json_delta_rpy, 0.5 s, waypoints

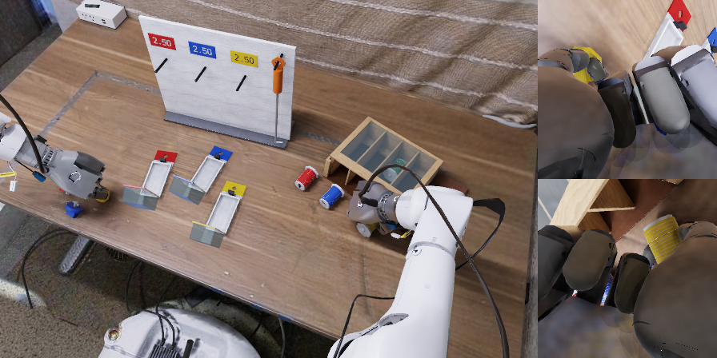R 593 -405 18, 24 -28 -93, -48 -87 14, 29, tips -14 -148 235, -11 -183 235, 4 -138 136, 28 -137 128, 37 -151 114. L 452 243 35, 48 21 -85, 18 -97 -14, 0, tips -46 163 214, -46 167 214, -24 140 125, -1 144 121, 16 150 113. Camera 84 -330 901, 52 18 -84, 33 -94 0

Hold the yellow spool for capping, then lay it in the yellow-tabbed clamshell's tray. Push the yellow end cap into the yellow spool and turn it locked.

{"right": {"position": {"x": -1.2, "y": -1.5, "z": -1.3}, "rotation": {"roll": -0.1, "pitch": 0.4, "yaw": 0.0}, "grip": 0.00}, "left": {"position": {"x": -3.2, "y": 0.9, "z": -3.3}, "rotation": {"roll": 0.4, "pitch": 0.6, "yaw": 0.8}, "little": {"little_x": 0.0, "little_y": 0.1, "little_z": 0.0}}}
